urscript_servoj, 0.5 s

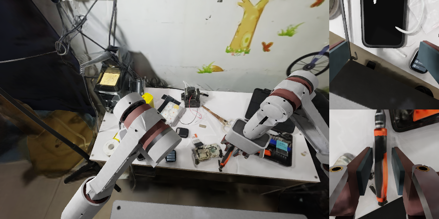R joints 133 -92 -130 -87 20 119 78, 398 -91 22, 12 -7 -99, -55 -84 0, 23. L joints -96 -99 143 -123 15 131 -71, 368 193 73, 15 8 -98, 45 -89 0, 77. Camera 191 102 583, 54 7 -84, 7 -100 -4
servoj([2.3204, -1.6140, -2.2763, -1.5264, 0.3475, 2.0725, 1.3540]) # right
rq_move(180) # right
servoj([-1.6676, -1.7350, 2.4989, -2.1430, 0.2572, 2.2877, -1.2321]) # left
rq_move(5) # left

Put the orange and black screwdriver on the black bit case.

servoj([2.3347, -1.6199, -2.2644, -1.5391, 0.3508, 2.1039, 1.3544]) # right
rq_move(249) # right
servoj([-1.6646, -1.7370, 2.5077, -2.1418, 0.2650, 2.2855, -1.2383]) # left
rq_move(2) # left
